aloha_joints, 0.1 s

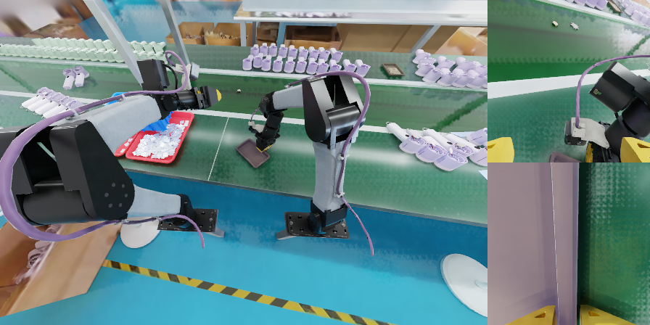R joints 22 124 86 -59 -17 -22, 324 -49 14, -22 23 -95, 64 -70 -32, 9. L joints 6 79 55 -7 51 -7, 382 143 251, 62 -71 -33, -52 -69 50, 57. Camera -77 4 573, 50 5 -86, 4 -100 -3
[0.110, 1.375, 0.959, -0.131, 0.884, -0.121, 0.61, 0.382, 2.172, 1.501, -1.028, -0.298, -0.383, 0.09]

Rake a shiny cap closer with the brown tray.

[0.110, 1.375, 0.959, -0.131, 0.884, -0.121, 0.60, 0.385, 2.145, 1.530, -1.079, -0.287, -0.378, 0.00]
